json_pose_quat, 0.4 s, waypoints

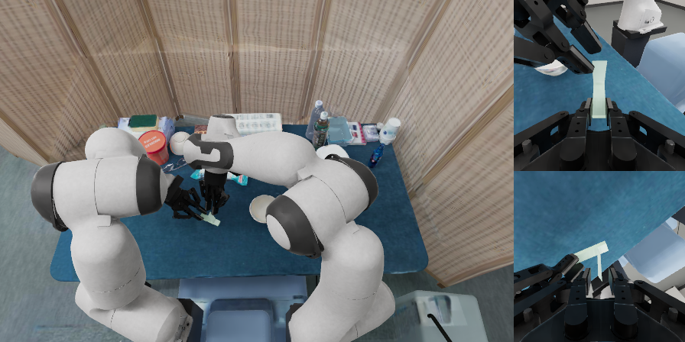R 343 116 165, -53 14 -83, -61 -75 26, 26. L 343 164 107, -31 -76 -57, -93 38 0, 18. Camera -89 -47 1122, 52 1 -85, 3 -100 1
{"right": {"position": [0.343, 0.116, 0.165], "rotation": [0.033, 0.889, -0.355, -0.287], "gripper": 0.026}, "left": {"position": [0.343, 0.164, 0.107], "rotation": [0.384, 0.495, -0.735, 0.258], "gripper": 0.018}}

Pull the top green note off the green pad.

{"right": {"position": [0.332, 0.119, 0.147], "rotation": [0.032, 0.889, -0.354, -0.288], "gripper": 0.023}, "left": {"position": [0.343, 0.165, 0.108], "rotation": [0.381, 0.497, -0.735, 0.261], "gripper": 0.000}}
